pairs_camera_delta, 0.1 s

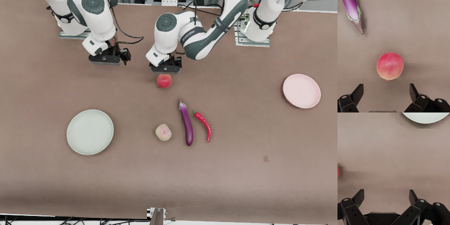R -246 -229 989, -3 32 95, -100 -5 -2, 89. L -16 -211 1048, -3 28 96, -100 -4 -2, 89. Camera 1048, 2 -31 -95

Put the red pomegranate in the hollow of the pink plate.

R: position x=-17 y=-12 z=-2 rotation rx=+0.7 ry=+0.6 rz=-0.4 | L: position x=-4 y=+12 z=-1 rotation rx=-1.6 ry=+0.9 rz=+0.2
